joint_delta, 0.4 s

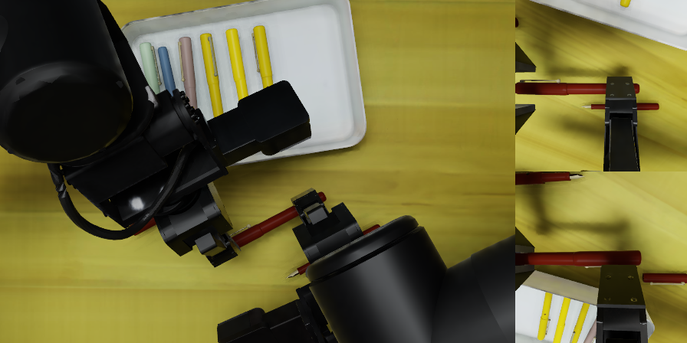R joints -89 -21 125 -134 -67 68 -36, 272 -43 80, 41 21 -88, 78 42 47, 12. L joints -84 32 -108 -103 110 66 4, 243 52 101, -41 -23 -88, -78 -41 47, 32. Camera 300 2 698, 2 2 -100, 0 -100 -2

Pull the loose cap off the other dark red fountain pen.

R500500500500500500500488 L522500495497481480501501
